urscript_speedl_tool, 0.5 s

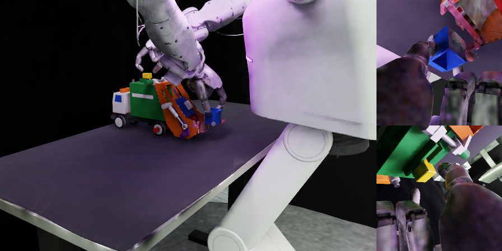R -133 127 1197, -27 86 -43, 84 0 -54, 44, tips -43 -68 202, -39 -120 200, -18 -75 99, 1 -78 91, 19 -87 80. L 75 237 1052, 4 99 12, 52 -12 84, 35, tips -45 74 198, -44 120 199, -17 75 101, 3 76 93, 21 82 84. Camera 338, 0 26 97, 100 0 0

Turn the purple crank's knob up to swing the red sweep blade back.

speedl(in_tool([0.000, 0.001, 0.014, 0.00, 0.00, 0.00]), a=5) # right
rq_move(127) # right
set_thumb([0.000, 0.000, 0.000]) # right
set_index([0.000, 0.000, 0.000]) # right
set_middle([0.000, 0.000, 0.000]) # right
set_ring([0.000, 0.000, 0.000]) # right
set_little([0.000, 0.000, 0.000]) # right
speedl(in_tool([0.000, 0.000, 0.000, 0.00, 0.00, 0.00]), a=5) # left
rq_move(255) # left
set_thumb([0.000, 0.000, 0.000]) # left
set_index([0.000, 0.000, 0.000]) # left
set_middle([0.000, 0.000, 0.000]) # left
set_ring([0.000, 0.000, 0.000]) # left
set_little([0.000, 0.000, 0.000]) # left
